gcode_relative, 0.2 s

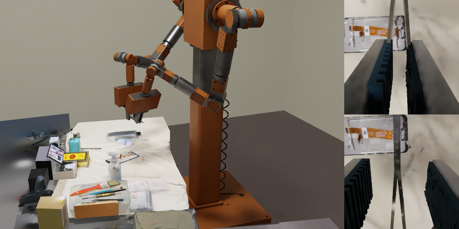R 402 7 212, 1 0 -100, -94 -34 -1, 31. L 382 62 211, 14 -39 -91, -94 -34 0, 7. Base. Camera 771 1803 887, -29 -89 -34, -95 31 0

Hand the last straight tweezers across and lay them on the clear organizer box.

T1 G91 G1 X-0.1 Y-4.1 Z6.6 A0.0 B0.2 C0.0 S31.4
T2 G91 G1 X-2.5 Y5.6 Z6.2 A0.2 B0.0 C0.0 S0.0
